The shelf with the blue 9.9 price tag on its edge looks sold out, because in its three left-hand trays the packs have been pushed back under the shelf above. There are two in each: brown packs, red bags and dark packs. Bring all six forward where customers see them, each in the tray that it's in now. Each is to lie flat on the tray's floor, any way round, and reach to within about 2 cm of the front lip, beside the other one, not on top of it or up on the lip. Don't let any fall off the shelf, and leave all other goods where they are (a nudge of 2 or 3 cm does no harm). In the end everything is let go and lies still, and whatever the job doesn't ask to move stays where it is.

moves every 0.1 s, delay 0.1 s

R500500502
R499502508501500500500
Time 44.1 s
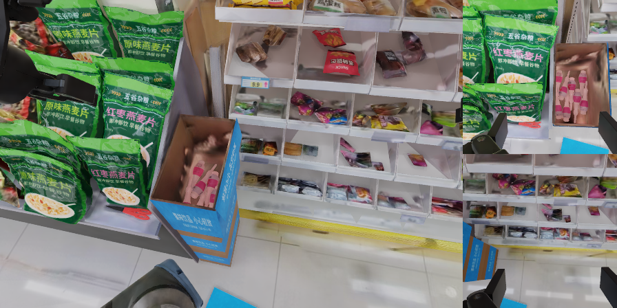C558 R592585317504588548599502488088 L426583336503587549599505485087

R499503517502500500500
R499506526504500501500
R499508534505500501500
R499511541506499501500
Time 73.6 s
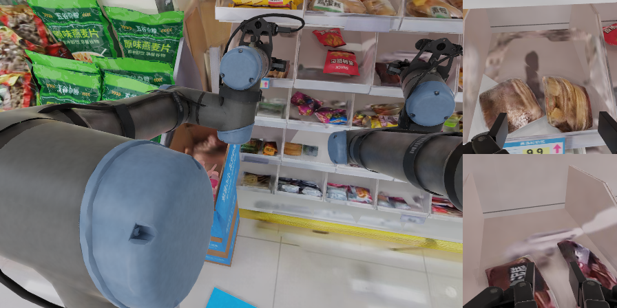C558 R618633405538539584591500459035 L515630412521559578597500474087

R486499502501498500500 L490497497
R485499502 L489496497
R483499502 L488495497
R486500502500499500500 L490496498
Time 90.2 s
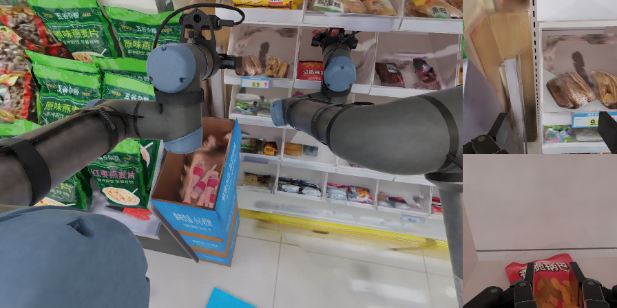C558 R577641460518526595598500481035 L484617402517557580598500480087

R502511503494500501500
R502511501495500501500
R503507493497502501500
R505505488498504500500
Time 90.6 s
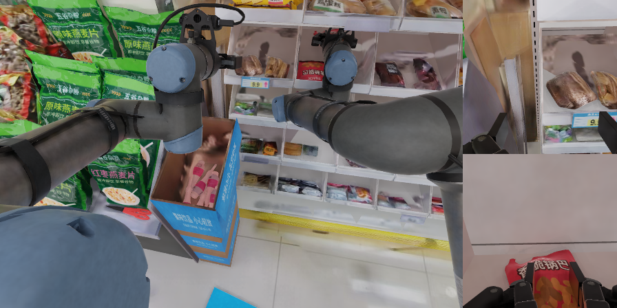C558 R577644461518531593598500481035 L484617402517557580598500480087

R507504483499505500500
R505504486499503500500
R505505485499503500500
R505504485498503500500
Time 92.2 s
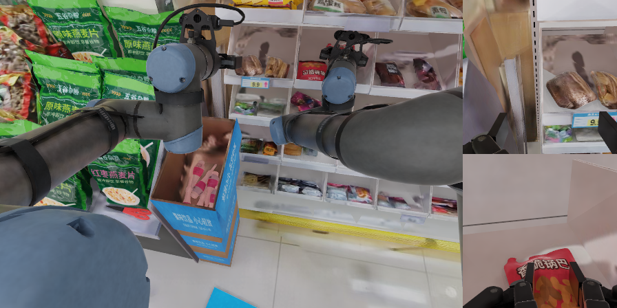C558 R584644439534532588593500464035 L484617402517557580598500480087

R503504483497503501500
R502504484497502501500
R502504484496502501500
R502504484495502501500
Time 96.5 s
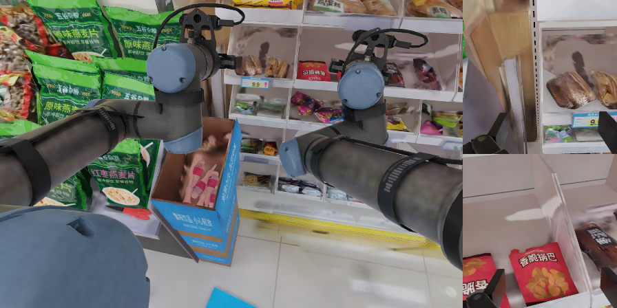C558 R581630401535553578591500459088 L484617402517557580598500480087

R495493490498498501500
R495493489498498501500
R494491488497497502500
R496493491498498501500
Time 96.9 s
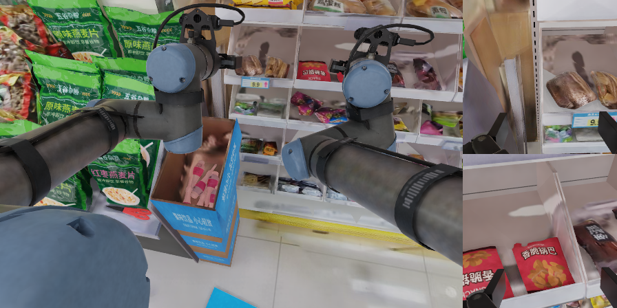C558 R579627397532555577592500462088 L484617402517557580598500480087

R496493491498498501500
R496493489498498501500
R494491487497497501500
R495493490498498501500
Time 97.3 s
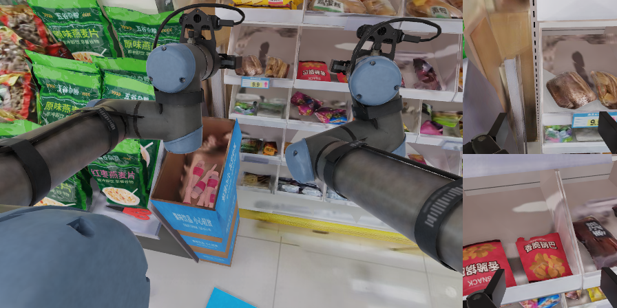C558 R577624393529558576593500464088 L484617402517557580598500480087

R497496495
hold
hold
hold
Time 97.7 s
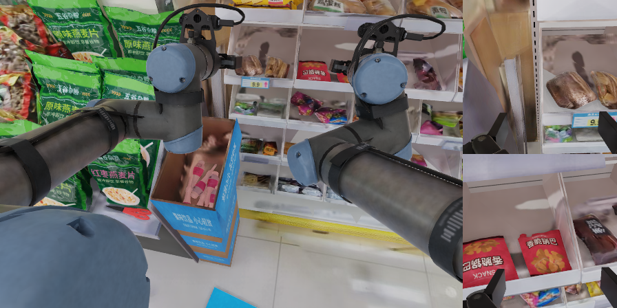C558 R577623392529559576594500465088 L484617402517557580598500480087

hold
hold
hold
hold
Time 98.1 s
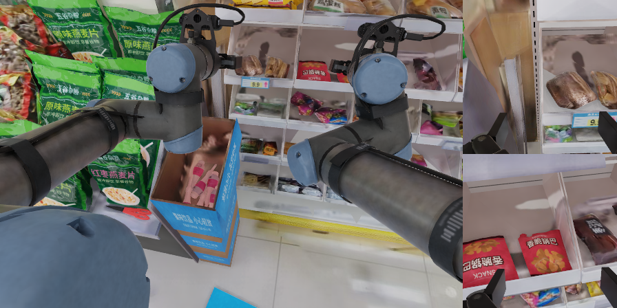C558 R577623392528559576594500465088 L484617402517557580598500480087

hold
hold
hold
hold
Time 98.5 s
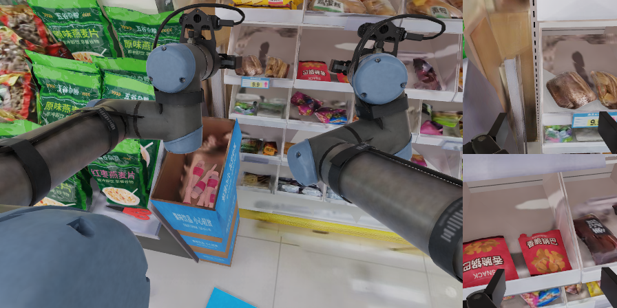C558 R577623392528559576594500465088 L484617402517557580598500480087

hold
hold
hold
hold
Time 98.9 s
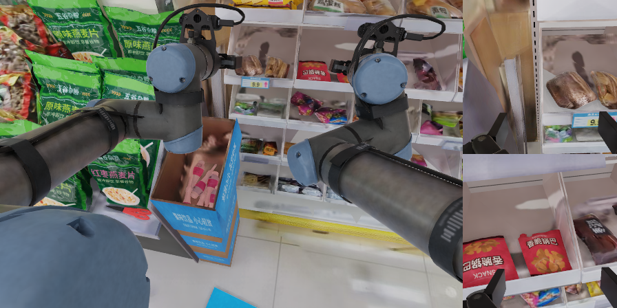C558 R577623392528559576594500465088 L484617402517557580598500480087

done
